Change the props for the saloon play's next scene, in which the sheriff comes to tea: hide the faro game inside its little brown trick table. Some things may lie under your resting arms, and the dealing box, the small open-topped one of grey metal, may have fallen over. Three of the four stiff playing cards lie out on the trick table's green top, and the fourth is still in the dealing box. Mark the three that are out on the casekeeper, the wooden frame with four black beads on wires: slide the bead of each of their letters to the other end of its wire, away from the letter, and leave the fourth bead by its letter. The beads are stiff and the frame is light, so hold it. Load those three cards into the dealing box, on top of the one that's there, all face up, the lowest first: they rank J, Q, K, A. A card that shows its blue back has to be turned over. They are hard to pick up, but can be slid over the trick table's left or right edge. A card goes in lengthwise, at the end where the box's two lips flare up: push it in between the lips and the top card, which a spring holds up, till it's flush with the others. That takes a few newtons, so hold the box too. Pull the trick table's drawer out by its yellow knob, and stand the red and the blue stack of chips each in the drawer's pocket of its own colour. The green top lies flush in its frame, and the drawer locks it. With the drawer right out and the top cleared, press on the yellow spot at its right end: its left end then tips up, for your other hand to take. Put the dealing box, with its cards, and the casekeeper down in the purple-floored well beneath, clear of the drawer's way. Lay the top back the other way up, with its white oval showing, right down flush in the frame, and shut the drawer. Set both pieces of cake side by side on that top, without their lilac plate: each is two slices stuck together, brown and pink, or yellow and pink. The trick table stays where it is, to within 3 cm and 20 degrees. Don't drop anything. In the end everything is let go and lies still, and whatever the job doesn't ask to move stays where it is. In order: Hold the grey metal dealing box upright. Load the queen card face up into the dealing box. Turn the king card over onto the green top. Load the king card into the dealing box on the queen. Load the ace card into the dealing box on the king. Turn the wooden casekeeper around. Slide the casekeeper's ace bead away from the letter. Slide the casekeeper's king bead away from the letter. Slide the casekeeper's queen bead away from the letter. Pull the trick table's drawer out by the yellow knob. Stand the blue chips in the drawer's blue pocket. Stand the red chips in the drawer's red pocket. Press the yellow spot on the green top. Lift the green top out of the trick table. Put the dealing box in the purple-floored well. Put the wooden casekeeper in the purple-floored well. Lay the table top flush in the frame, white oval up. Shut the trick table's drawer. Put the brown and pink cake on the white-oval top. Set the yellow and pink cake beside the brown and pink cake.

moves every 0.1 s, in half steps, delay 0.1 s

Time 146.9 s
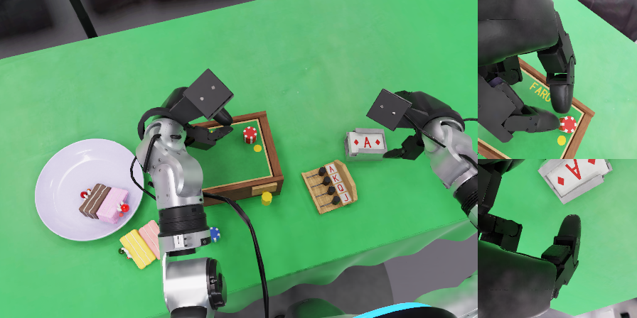C567 R572669332468595502509501600068e592624272 L499647326575566499511485402006e490632262

R475492480506542514492
R475494480508542515489
R479494481508544515492
R481496480508544515490
R483498480507544512492
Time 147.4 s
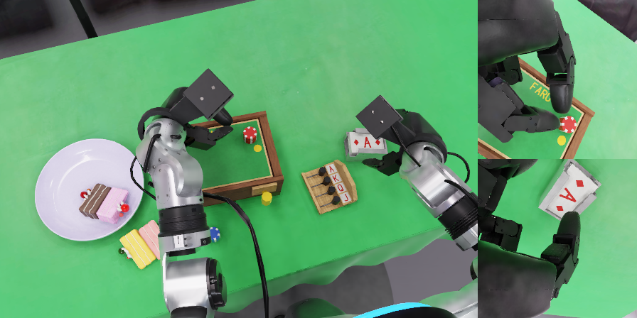C567 R565670327460590516540501592055e590631267 L499647326575566499511485402006e490632262

R484500478507544512490
R485502479507544512492
R488506478507544512490
R490508478507544511493
R489510480506542508491
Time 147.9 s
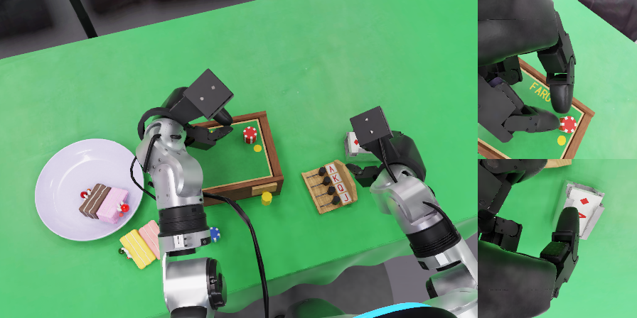C567 R559672323458585533567505574043e580643262 L499647326575566499511485402006e490632262

R493508483507536506493
R496506484505528504495
R501504490504516501500
R498502491504514501494
R495504490504516501494
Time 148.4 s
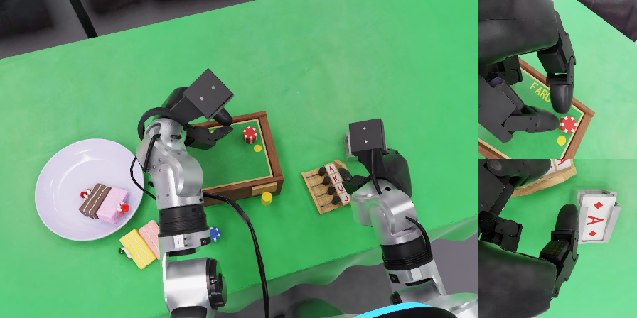C567 R556674320461581544581508558036e569649257 L499647326575566499511485402006e490632262

R489508486503518505495
R491506487505518504500
R491506489505516504500
R494502492504508501500
R497500495
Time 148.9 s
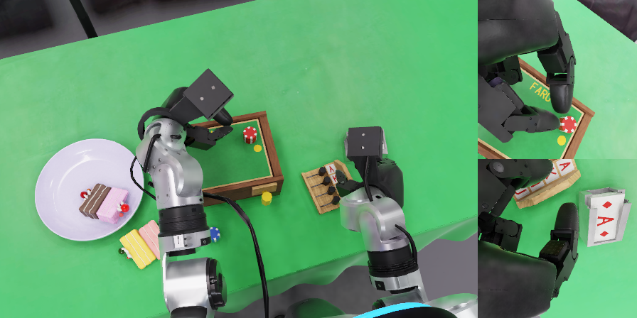C567 R554675318464579550588510547032e564651254 L499647326575566499511485402006e490632262

R497502495
R497500495
R497500495
R495500496
R494500498
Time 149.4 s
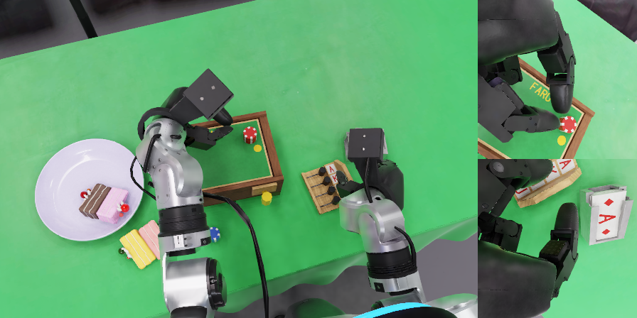C567 R555675318465579551588509546032e563651253 L499647326575566499511485402006e490632262

R496500499
hold
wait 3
R498510499
R496520499
R496524499
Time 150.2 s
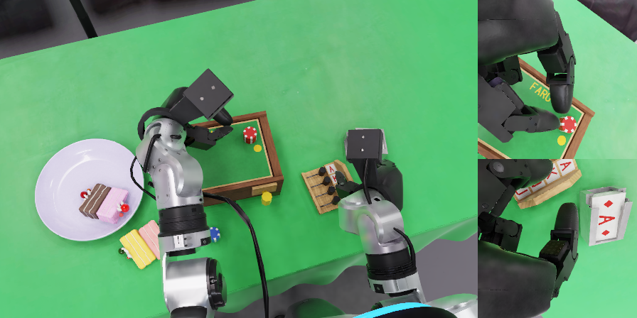C567 R554676318465579551588509547032e563651253 L499647326575566499511485402006e490632262

R498518499
R500514500
R500516500
R501520498
R501520498
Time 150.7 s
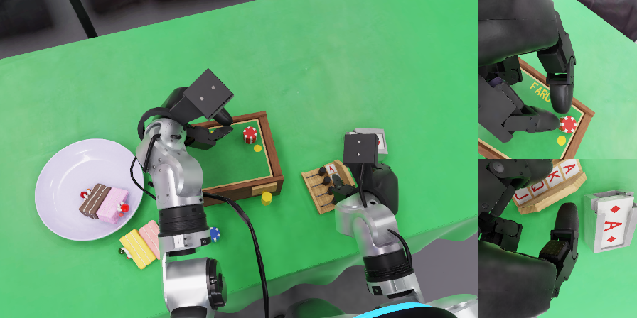C567 R554679318465578551588509547032e563651252 L499647326575566499511485402006e490632262

R501516498
R500510500
R502506501
R502504501500502500476
R502502501500500500476
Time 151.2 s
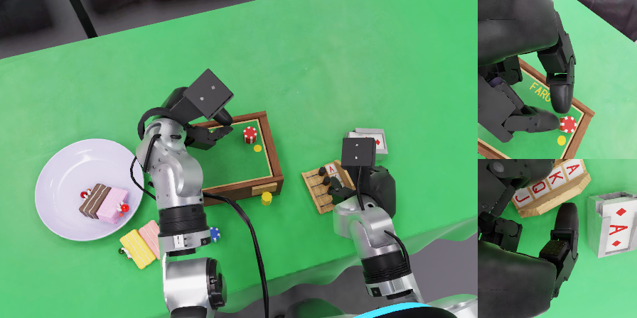C567 R553681318465578551588509547028e563651252 L499647326575566499511485402006e490632262

R502502501498500499484
R502502499498500499495
hold
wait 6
R498502499495486496500
R496502499492470493500
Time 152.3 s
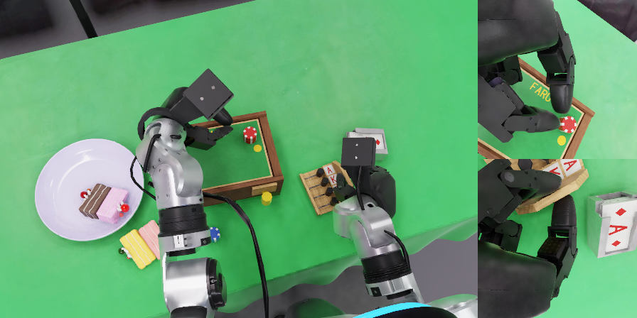C567 R554681318465579551588509547007e564651252 L499647326575566499511485402006e490632262

R492502498488460492500
R489502497488458492500
R485502495488458492500
R482502497490456493500
R480502496490456493500
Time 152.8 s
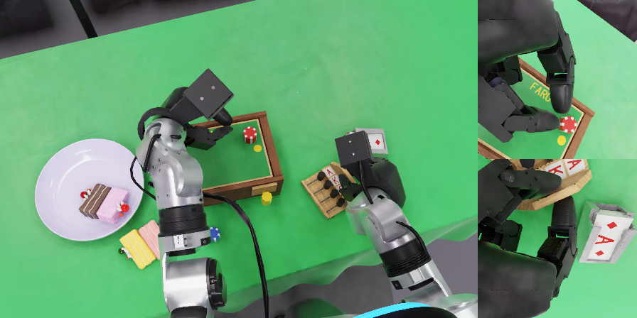C567 R554682317461586534572506569007e573648256 L499647326575566499511485402006e490632262

R480502496490456493500
R482502497490458491500
R484500497493458489500
R484500497493458489500
R484502497495458490500
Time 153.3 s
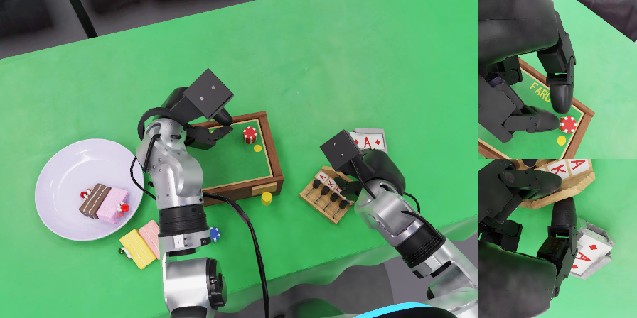C567 R552682316461591514546506589007e582642262 L499647326575566499511485402006e490632262

R484502497497458489500
R484500497497458489500
R487500496498458487500
R486500498500458487500
R486500498500458487500
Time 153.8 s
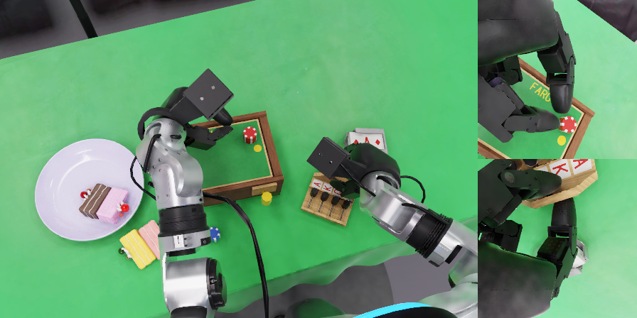C567 R551682315469595499516506599007e586635268 L499647326575566499511485402006e490632262

R486500498502458486500
R487500496502458486500
R487500496504456487500
R487500496504456487500
R485498495504456487500
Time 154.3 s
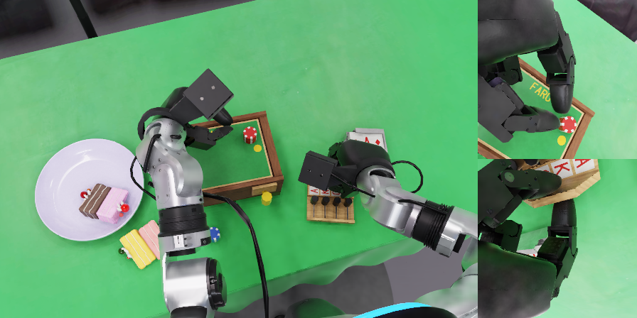C567 R549682314482598493485504599007e588630272 L499647326575566499511485402006e490632262

R485498495506458487500
R485500493505456489500
R485500493507456490500
R485500493507456490500
R484500491507456490500
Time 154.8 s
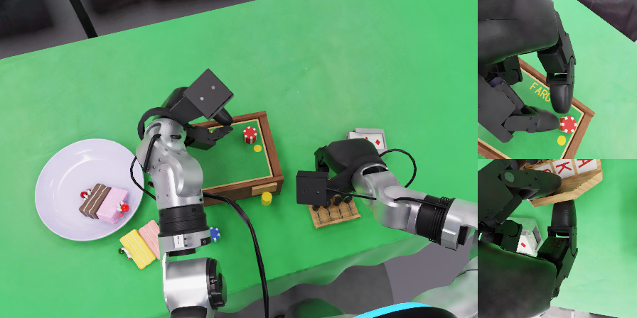C567 R547682313494600494455503589007e588626275 L499647326575566499511485402006e490632262

R484498489509456490500
R487500488509456490500
R487500488509454490500
R486500490511454491500
R489500488511454491500
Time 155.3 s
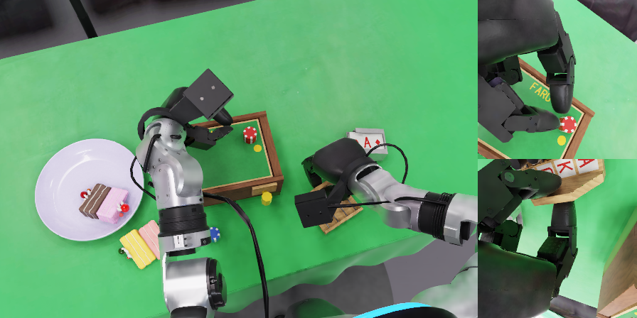C567 R546682311504600501429502571007e588624277 L499647326575566499511485402006e490632262

R489500488512456493500
R489500486512456493500
R491500487512456493500
R491500487512454493500
R493500488514454496500
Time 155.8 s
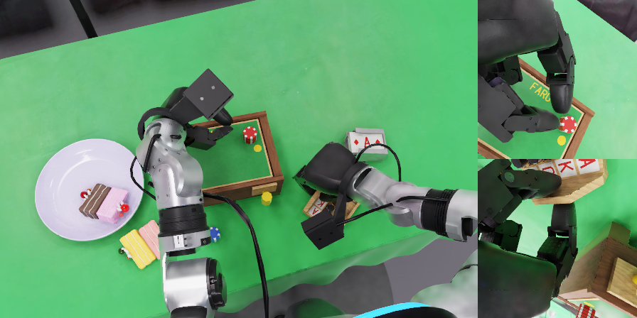C567 R544682309508599513411501545007e588622278 L499647326575566499511485402006e490632262

R495498488513456498500
R495498488513456498500
R495498488515456498500
R497498491515456498500
R498498491515456500500
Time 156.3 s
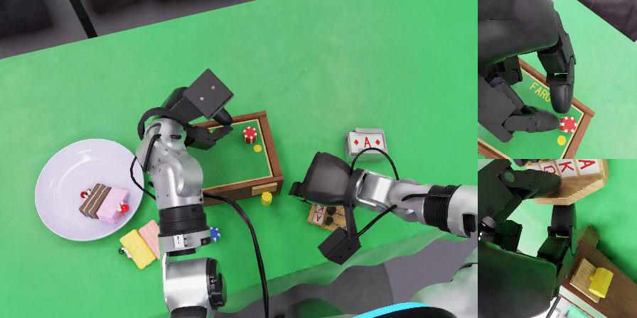C567 R543683307503597526401500513007e588620279 L499647326575566499511485402006e490632262

R500498492515456500500
R503498490516456501500
R504498495510472501500
R502498501504488499500
R503498505
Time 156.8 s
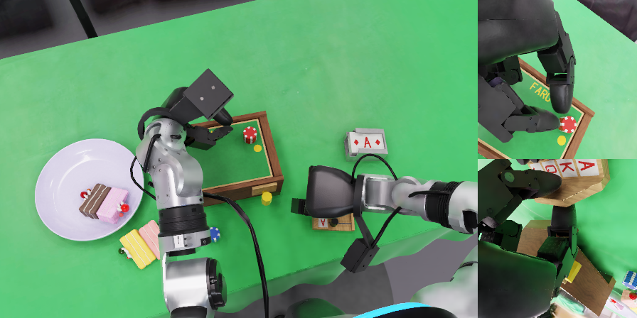C567 R543683305493594535401499485007e588619280 L499647326575566499511485402006e490632262

R503498505
R503498505
R503498505
R503498505
R500498506
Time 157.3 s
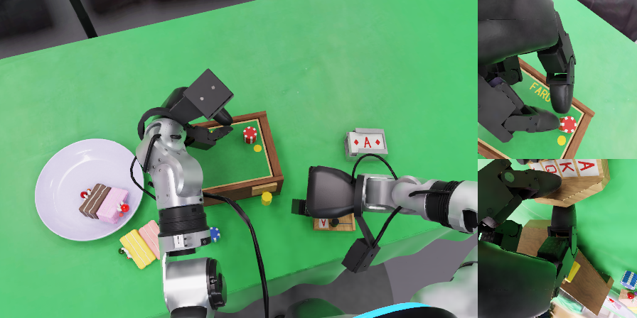C567 R543683305493594534401499484007e588619280 L499647326575566499511485402006e490632262

R500498506
R501498504
R499498504
R499498504
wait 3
R498498501501500502523
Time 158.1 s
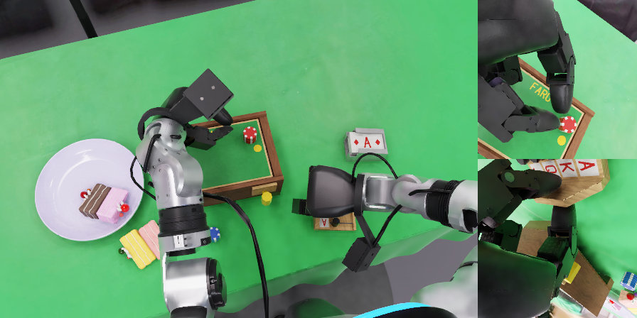C567 R544683305494594534401500484006e588619280 L499647326575566499511485402006e490632262

R498498501502500501523
R498498499500500500515
R499500498499498502511
R497498497499498502509
R497498497499498502507
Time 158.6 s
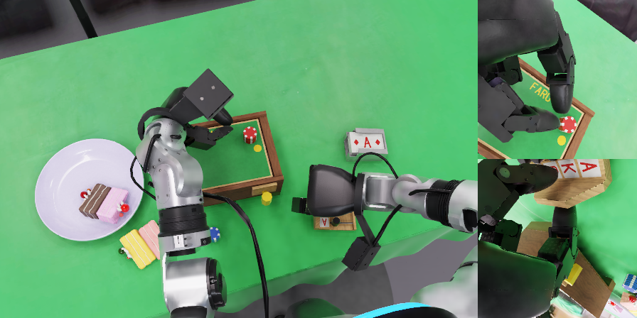C567 R544683306495594535401500485017e588619280 L499647326575566499511485402006e490632262

R499500498500500500506
R498500499500500500506
R500500500500500500505
R504476499498500501511
R505450497496502501511
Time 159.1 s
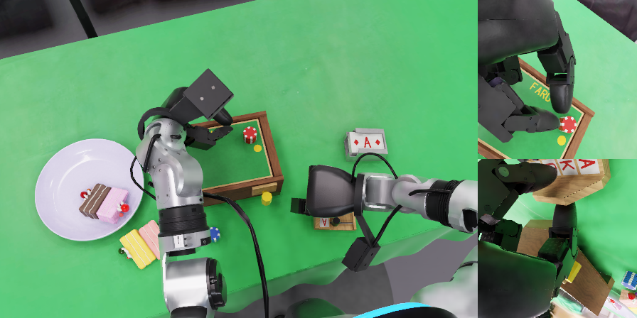C567 R544682305494594535401499484019e588618279 L499647326575566499511485402006e490632262

R518432482483506509523
R526428468470510518522
R536460463462512522528
R529488465462512522522
R524506476470510516517
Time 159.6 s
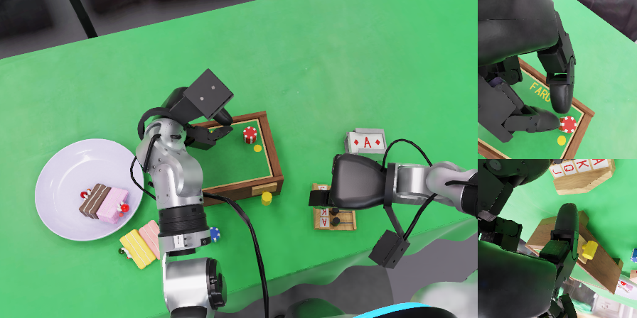C567 R550671301488597520401490490039e594610276 L499647326575566499511486402006e490632262

R524516482479510508518
R521520485484508506515
R516522488486508506512
R513520491488506505509
R512518493491506503507
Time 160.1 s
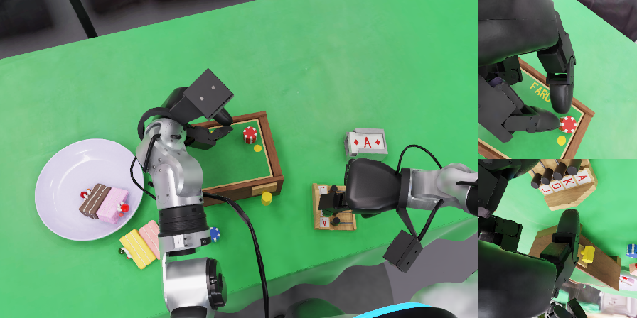C567 R554674298483598508402483497053e594611275 L499647326575566499511486402006e490632262

R512518493491506503506
R513518491491504503506
R513518491491504503505
R512512493493504502505
R508508494496502499505
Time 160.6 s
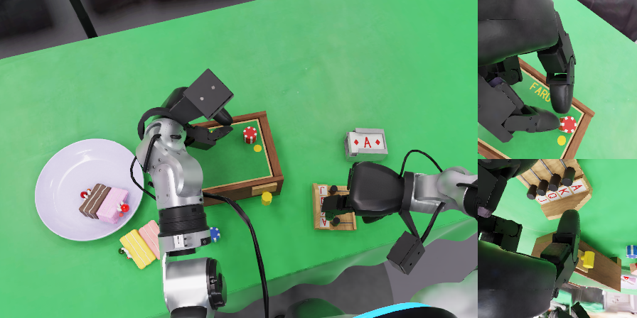C567 R555677297479598504402479500054e593614276 L499647326575566499511486402006e490632262

R506506493496502499505
R506506495496502499505
R507506496497502497505
R506506495498502499505
R503504497498500499505
R502502499500502500505
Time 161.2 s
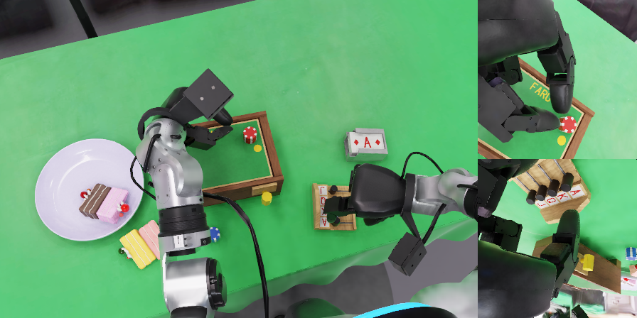C567 R556678296479598502402479501054e593614276 L499647326575566499511486402006e490632262

R500500500500500500505
R499498502500500500505
R499500502500500500505
R500500500500500500505
R499498502500500500505
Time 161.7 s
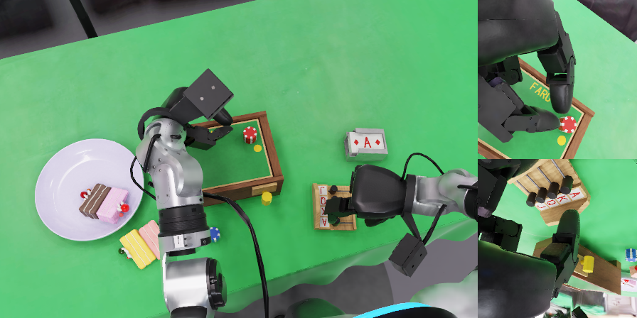C567 R556678296480598502402480502054e593614276 L499647326575566499511486402006e490632262

R499498502500500500505
R501510502500502500505
R502522501500502500505
R502528501500502500505
R504530499501500498505
R506530500501500498505
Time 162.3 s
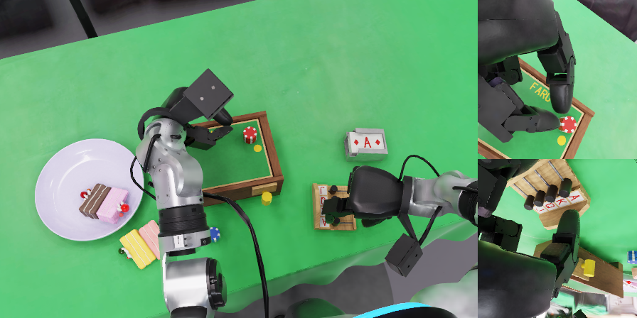C567 R556681296479598502402479503054e592617276 L499647326575566499511486402006e490632262

R507530498501500498505
R507522498501500498505
R505512497501498498505
R503506497501498498505
R502504494498498499505
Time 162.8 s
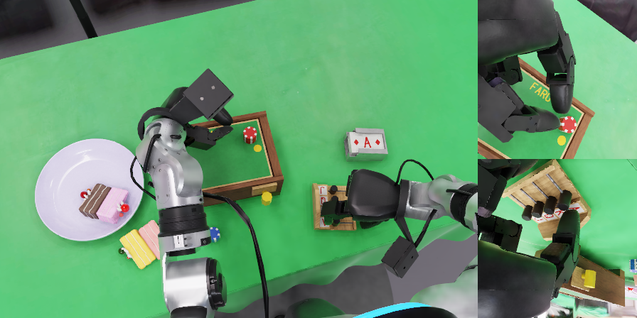C567 R556685297479598503402479503055e590620277 L499647326575566499511486402006e490632262

R505504497498498499487
R509506498498498499487
R511508499500498500474
R512508502501500498477
R516508501501500498469
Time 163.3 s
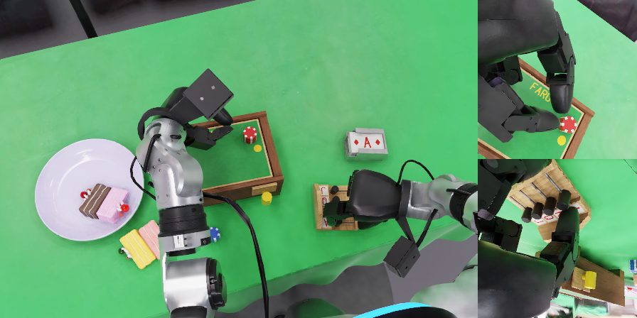C567 R557686297478598502402478503039e590621277 L499647326575566499511486402006e490632262

R515508498498498499477
R511506497498498499486
R507504496499498498495
R505504497501498498495
R505502497501500498495
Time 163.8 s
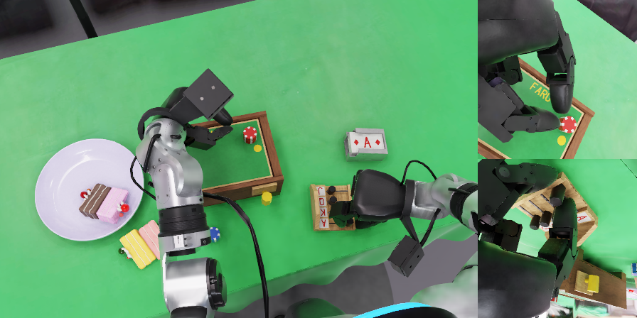C567 R559686297478598502402478503018e589621277 L499647326575566499511486402006e490632262

R505502497501500498515
R503502497499500498515
R504502499499500498509
R503502497499500498507
R502502499500500500506
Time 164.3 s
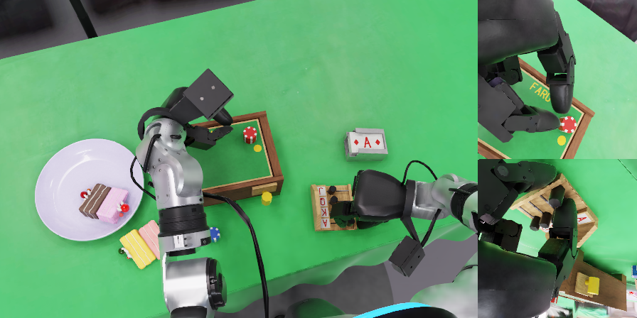C567 R560687297479598503402479503021e589621277 L499647326575566499511486402006e490632262

R500500500500500500506
R500500500500500500506
R498490499500500500505
R500478500500500500505
R498470499499500502505
R491464503501500504505
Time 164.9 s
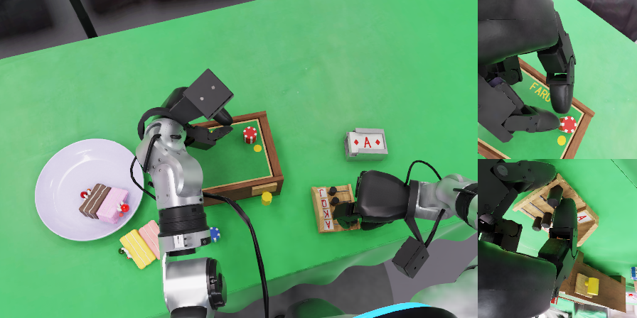C567 R561685296481598502402481503022e590620277 L499647326575566499511486402006e490632262

R491474503501500504505
R489484503501500502505
R488486513501500502521
R486480525501500502521
R485476531501500502533
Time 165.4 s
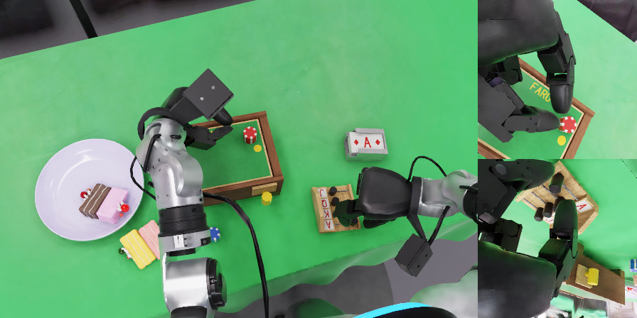C567 R560681297481598501402481502028e592617276 L499647326575566499511486402006e490632262

R485476531501502502528
R487482521501502502521
R490488514501502502514
R491492508501500502510
R493494508503500505508
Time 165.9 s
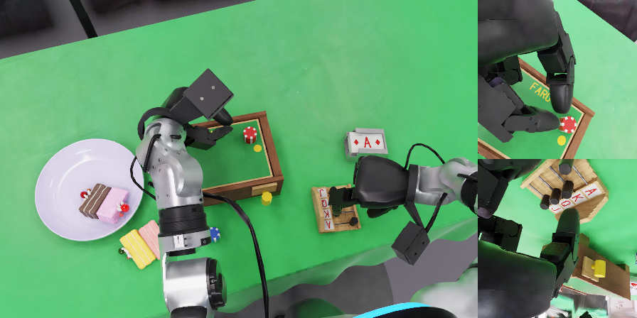C567 R559679300481598501402481502051e591616278 L499647326575566499511486402006e490632262

R493494508503500505507
R493494508503500503506
R494496505502500501505
R497496503502500501505
R499498504500500500505
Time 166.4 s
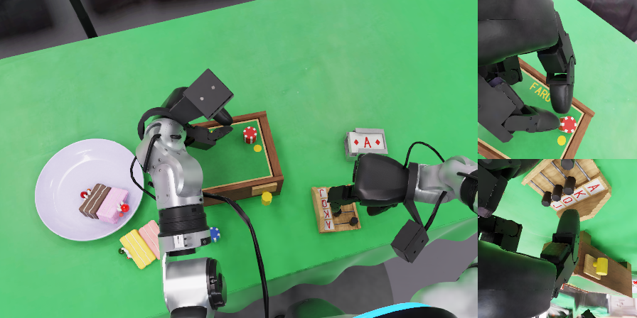C567 R558678301480598502402480502053e591616278 L499647326575566499511486402006e490632262

R499498502499500502505
R500500500500500500505
R500500500500500500505
R500500500500500500505
R502502499500500500505
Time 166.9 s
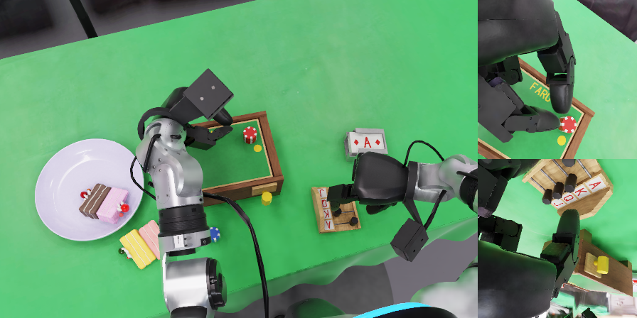C567 R558678301480598502402480502053e590616278 L499647326575566499511486402006e490632262

R501500498500500500505
R501502498500486500505
R502504499500472500505
R504514499499476498505
R511526497497488495505
R509530497499496498505
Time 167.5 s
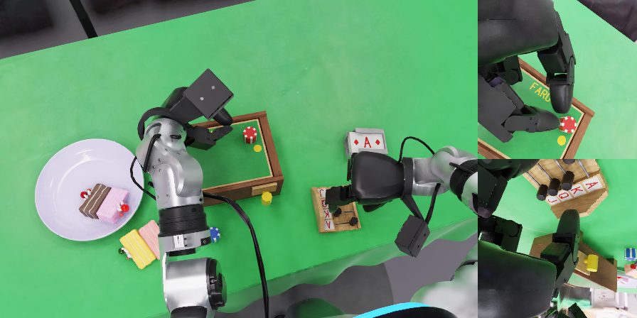C567 R557679302478598500403478491053e587618281 L499647326575566499511486402006e490632262

R507530498499498498505
R507530498499500496505
R509530498499500496505
R509520498501500498505
R509512498501500498505
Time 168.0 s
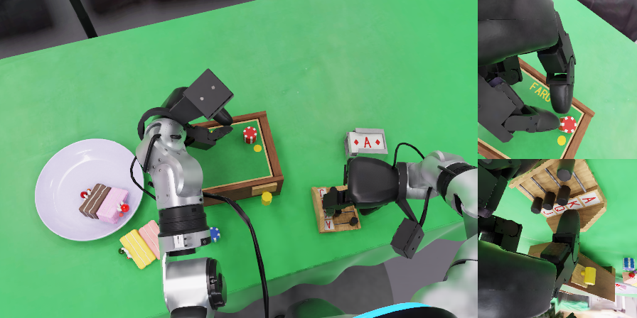C567 R557684302478598500403478490053e584622282 L499647326575566499511486402006e490632262

R507506496499498498505
R506504495499498498505
R509506497499498498487
R511506499499500498487
R514508502499500498475
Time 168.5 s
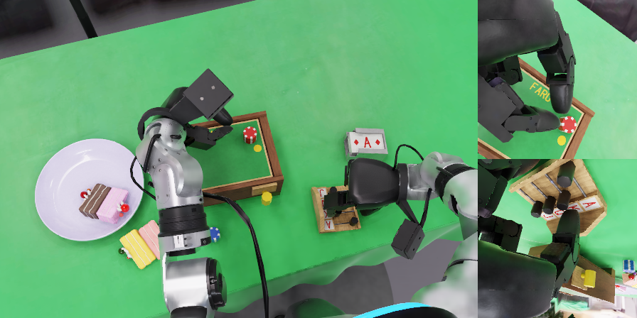C567 R558685302478598500403478490051e583623282 L499647326575566499511486402006e490632262

R514508502499498498478
R518510503499498496470
R518508501499498496477
R514506502499500498486
R508504500501498498495
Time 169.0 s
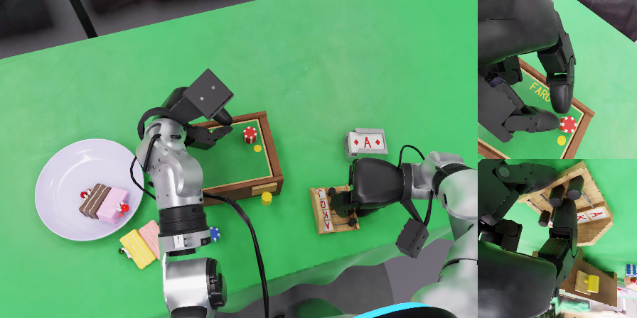C567 R560686303478598499403478490019e581625283 L499647326575566499511486402006e490632262

R506502500501498496495
R506502500501498496495
R506502500499498496515
R504502499499500498515
R504502499499500498509
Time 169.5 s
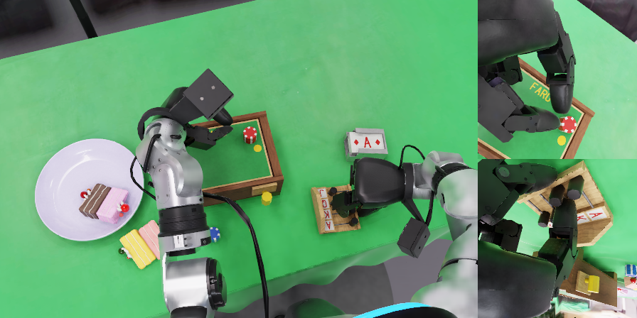C567 R560687303478598499403478490019e580625283 L499647326575566499511486402006e490632262

R502500499501500498507
R502502499501500498506
R500500500500500500506
R498500501500500500505
R496490499499500502505
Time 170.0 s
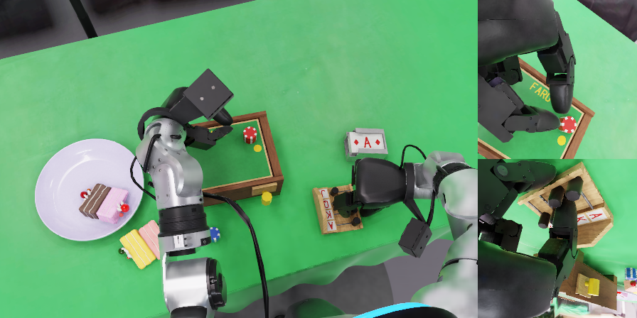C567 R561687303480598499403480489022e581624283 L499647326575566499511486402006e490632262

R496478499499500502505
R496470501499500502505
R493466502501500502505
R491476502501500502505
R491486502501500504505
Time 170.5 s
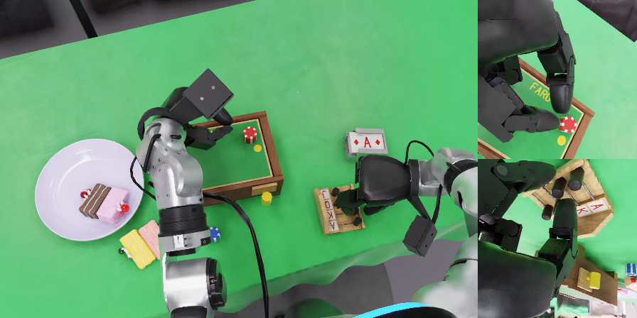C567 R562683302481598499402481490022e585621282 L499647326575566499511486402006e490632262

R489490507515502507513
R492488512531506507513
R486486512541508510519
R479484515542508513517
R478482518544510513521
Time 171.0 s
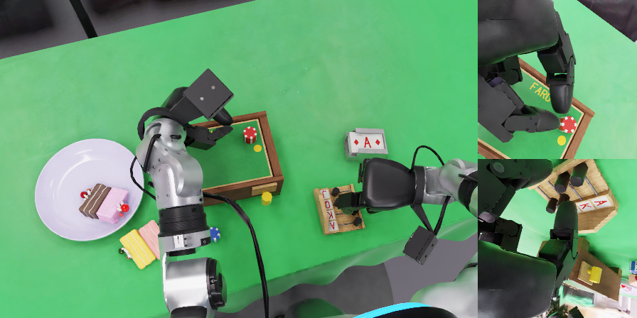C567 R562681303479597515403480490031e590618278 L499647326575566499511486402006e490632262

R482482520544510513517
R484482520547510512521
R485482521547508512518
R490484514533504508514
R493486510517502505510
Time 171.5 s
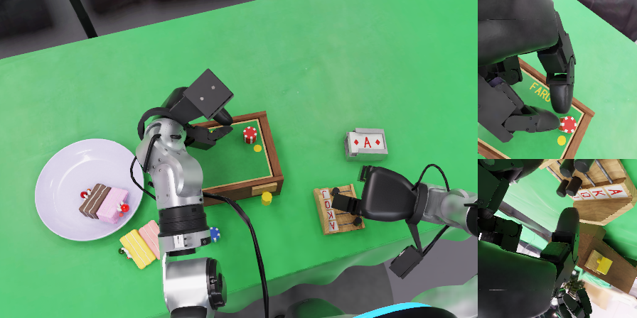C567 R559680305474586544403476491049e595617272 L499647326575566499511486402006e490632262

R496490507506500502508
R499494502502500501507
R499494502502498501506
R498494501502498501505
R498498499502498501505
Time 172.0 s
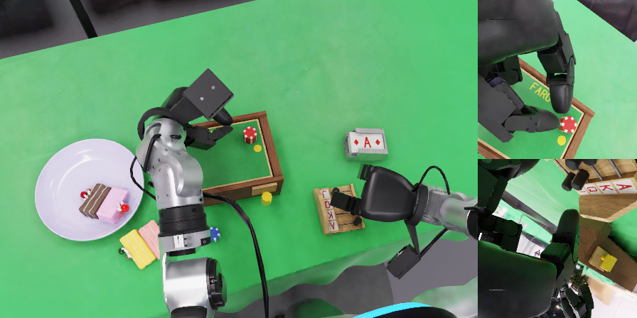C567 R559679306474584548404475490053e595617272 L499647326575566499511486402006e490632262

R498498499502500501505
R502500501500500500505
R500500500500500500505
R502500501500500500505
R501500502500500500505
